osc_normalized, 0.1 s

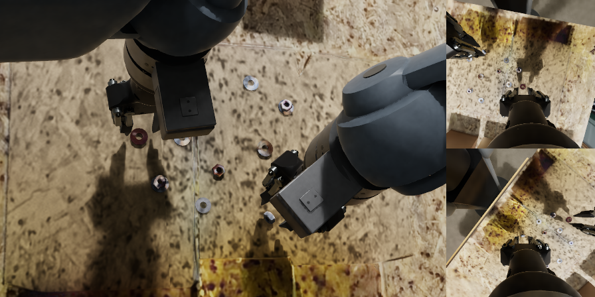R 290 -49 32, 0 0 -100, 81 59 0, 31. L 401 108 23, 0 -1 -100, -12 99 0, 31. Camera 148 199 700, 31 -26 -91, -9 -97 25

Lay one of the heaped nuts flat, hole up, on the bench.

[0.001, 0.000, -0.025, 0.000, 0.000, 0.000, 0.50, 0.000, 0.000, 0.000, 0.000, 0.000, 0.000, 0.38]
